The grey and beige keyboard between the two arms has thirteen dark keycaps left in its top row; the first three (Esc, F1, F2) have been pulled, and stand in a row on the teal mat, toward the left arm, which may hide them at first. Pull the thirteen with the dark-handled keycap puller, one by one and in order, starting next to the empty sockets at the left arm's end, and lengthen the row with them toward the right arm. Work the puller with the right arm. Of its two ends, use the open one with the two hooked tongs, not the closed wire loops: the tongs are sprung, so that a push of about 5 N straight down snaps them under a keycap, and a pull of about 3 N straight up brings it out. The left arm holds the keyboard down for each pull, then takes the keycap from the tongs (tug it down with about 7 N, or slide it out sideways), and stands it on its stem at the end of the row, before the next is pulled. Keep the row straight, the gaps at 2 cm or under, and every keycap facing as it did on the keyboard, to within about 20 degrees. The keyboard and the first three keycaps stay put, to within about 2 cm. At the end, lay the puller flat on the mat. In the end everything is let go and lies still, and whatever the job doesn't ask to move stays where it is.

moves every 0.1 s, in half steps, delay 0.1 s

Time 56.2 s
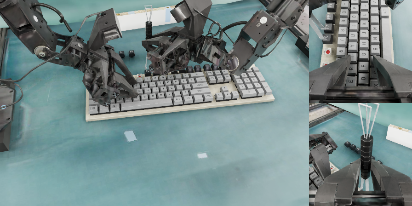C548 R494593383422513561562501579011 L490614362576564512516500401032

R493500491 L493510498
R493498491 L493508498
R496498495 L493510498
R498500494 L493510498
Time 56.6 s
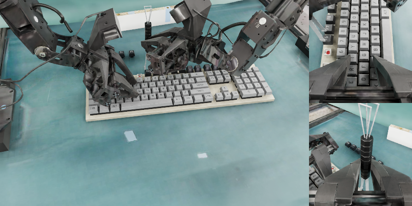C548 R493593383422513561562501579011 L490614363576564512516500401032

L493508498
L493508498
L493508498
L493508498
R499504498 L496508499
R500508500 L495510497
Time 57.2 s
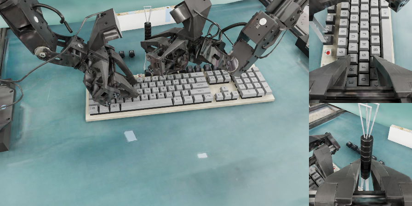C548 R493593382422513561561501579011 L490614363576564512516500401032

R500514500 L493510498
R500514500 L493510498
R500522500 L493510498
R500524500 L493510498
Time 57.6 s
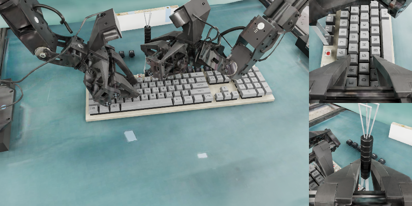C548 R493595382421513561561501579011 L490614363576563512516501401032

R502530499 L493510498
R504536501 L493510498
R502522499 L493510498
R502510501 L493510498
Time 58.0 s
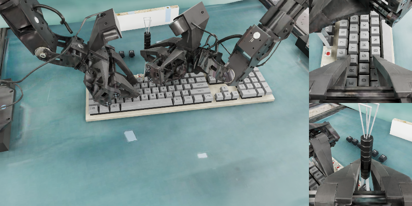C548 R493599382421512561561502579011 L490614363577563512516501401032

R504496501 L493510498
R504476501 L493510498
R504460501 L493510498
R504444501 L493510498
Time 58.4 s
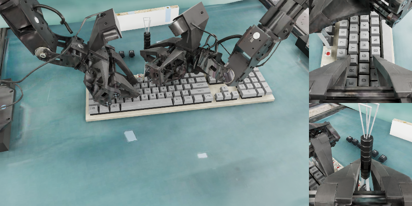C548 R493598381422513561561501579011 L490614363577563512516501401032

R502440508 L493498498
R502444514 L493486498
R500468537 L494466502
R497486555 L498446507
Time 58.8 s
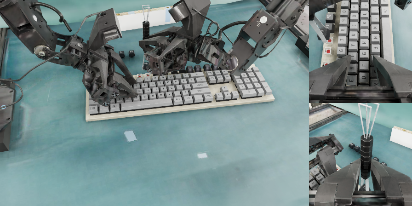C548 R492591381421513560560501580011 L489614362574566512515500401032

R496494568 L501452539
R496496566 L503468568
R497496555 L506478579505500495500
R499498548 L509480581505502495500
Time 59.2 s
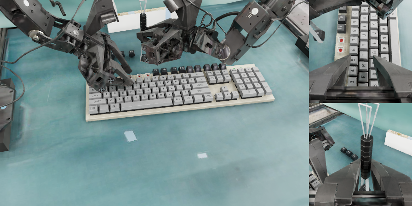C548 R490592390421513560561501579011 L487609369573567512516499401032

R499504546 L508486579
R499508546 L508486579
R501516548 L509494581
R503524547 L508502579
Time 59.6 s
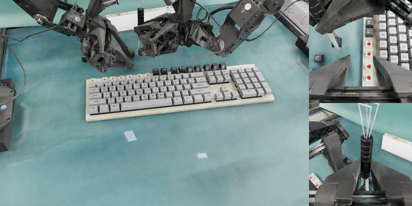C548 R489592396421512560560503580011 L486609382574566512516499401032

R504530545 L509504574
R505526534 L509498554
R506524527 L509496545
R505524524 L509498539
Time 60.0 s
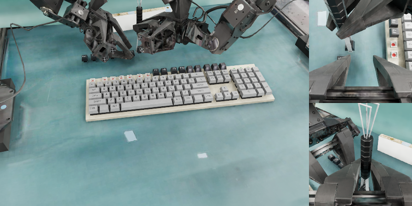C548 R488595402421512560560503580011 L486611393574567511515500401032

R507522523 L509498539
R507518523 L508496535
R506516521 L509494531
R508516521 L510492528
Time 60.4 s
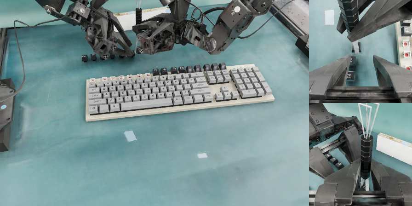C548 R487597404421512560560502580011 L485613398574567511515500401032

R507514519 L510492526
R507514519 L510492526
R507516519 L509492524
R507514517 L510488522503498495500
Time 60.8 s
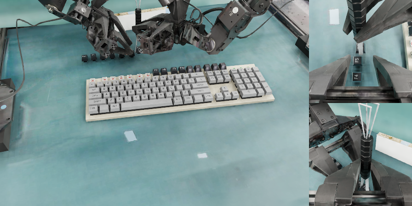C548 R487598405421512560560502580011 L485615401574567511515500401032

R508510514 L509486516
R508508514 L510486512
R508508512 L509486510
R508508512 L511486509
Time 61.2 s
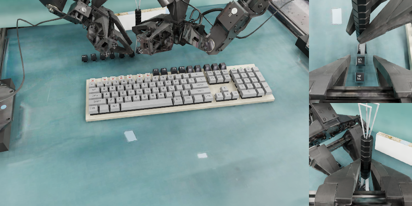C548 R487598405421512559560502580011 L485615402574566511515499401032

R508508512 L511486509
R509508510 L509488508
R506506507 L505490505
R503504503 L503492503
